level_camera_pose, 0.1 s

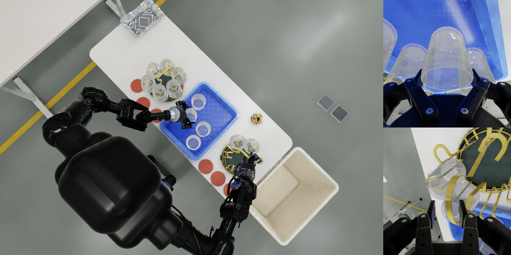R 267 1165 18, 28 82 49, -71 53 -47, 38. L 1 1291 237, 51 85 13, -25 0 97, 80. Camera 1388, 0 99 13, 100 0 0
R567791255528582549429553453038 L500823309551585513475500597080

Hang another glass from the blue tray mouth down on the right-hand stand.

R565785251529581551430554453040 L500814310552584512474503597060
